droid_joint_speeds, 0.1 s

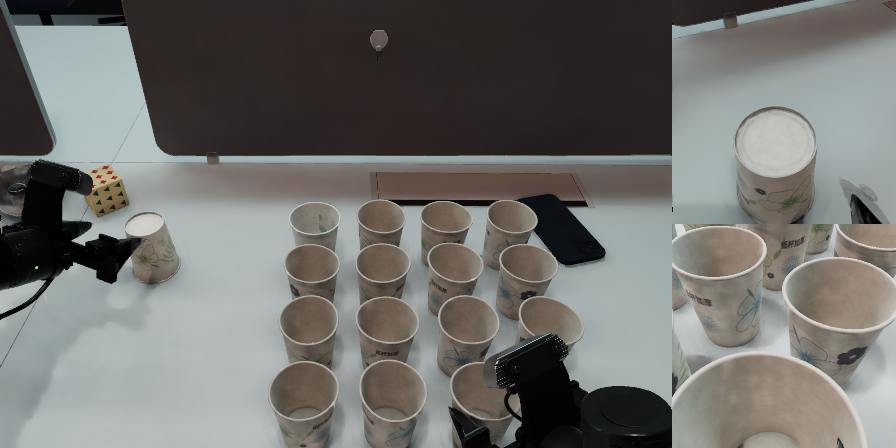R joints 30 64 12 29 3 -1, 284 -142 65, 80 41 -44, 46 -89 0, 67. L joints 11 103 62 13 35 17, 500 302 106, 80 -41 -44, -44 -90 5, 81. Camera -34 11 583, 76 0 -65, 0 -100 0

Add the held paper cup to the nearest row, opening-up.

[-0.02, -0.03, 0.01, -0.01, -0.03, -0.01, 0.35, 0.00, -0.01, 0.06, -0.12, 0.01, 0.02, 0.07]
